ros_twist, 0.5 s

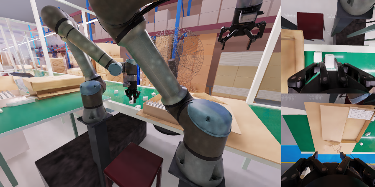R 369 -370 422, 47 -1 -88, 0 100 -1, 87. L 270 194 53, 0 0 -100, -2 100 0, 34. Camera -347 -287 380, 79 52 -32, 55 -84 -1

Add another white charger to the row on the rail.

right_twist: {linear: {x: 0.000, y: 0.000, z: 0.000}, angular: {x: 0.00, y: 0.00, z: 0.00}}
right_gripper: {position: 0.088}
left_twist: {linear: {x: 0.001, y: 0.001, z: -0.007}, angular: {x: 0.00, y: 0.00, z: 0.01}}
left_gripper: {position: 0.000}
